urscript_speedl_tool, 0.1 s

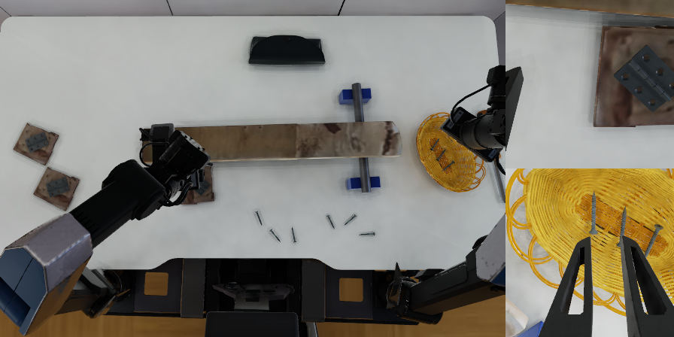R 413 742 172, 12 98 17, 79 0 -61, 19. L -161 779 102, -2 97 26, 100 0 8, 96. Camera 840, 0 99 14, 100 0 0

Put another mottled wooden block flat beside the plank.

speedl(in_tool([0.000, 0.000, 0.000, 0.00, 0.00, 0.00]), a=5) # right
rq_move(206) # right
speedl(in_tool([0.168, -0.149, 0.040, 0.17, 0.01, -0.68]), a=5) # left
rq_move(1) # left
